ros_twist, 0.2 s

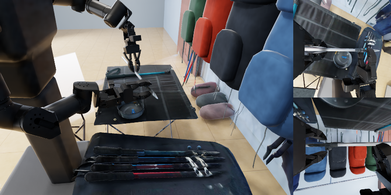R 461 84 184, 95 32 0, 0 0 100, 45. L 394 283 191, 11 -32 -94, -95 -31 -1, 14. Camera 384 -659 627, 7 83 -56, 100 -8 0

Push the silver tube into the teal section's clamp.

right_twist: {linear: {x: -0.008, y: 0.024, z: 0.000}, angular: {x: 0.00, y: 0.00, z: 0.00}}
right_gripper: {position: 0.047}
left_twist: {linear: {x: 0.000, y: 0.000, z: 0.000}, angular: {x: 0.00, y: 0.00, z: 0.00}}
left_gripper: {position: 0.000}
